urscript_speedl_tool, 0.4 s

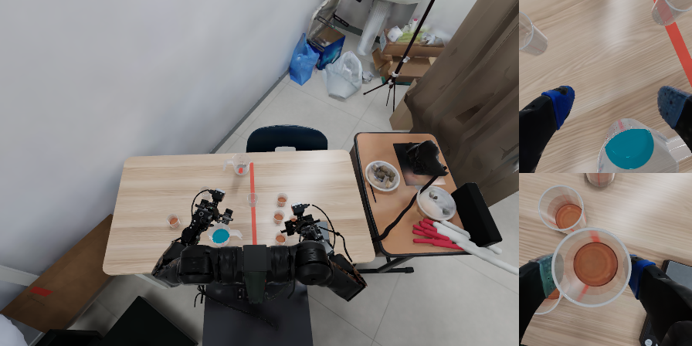R 172 1160 430, -18 81 55, 95 0 30, 49. L -144 1139 475, 22 82 52, 92 0 -39, 70. Camera 1276, 2 87 50, 100 -2 0

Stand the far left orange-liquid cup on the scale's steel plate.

speedl(in_tool([-0.063, 0.135, 0.006, -0.05, 0.00, 0.09]), a=5) # right
rq_move(127) # right
speedl(in_tool([0.000, 0.000, 0.000, 0.00, 0.00, 0.00]), a=5) # left
rq_move(63) # left
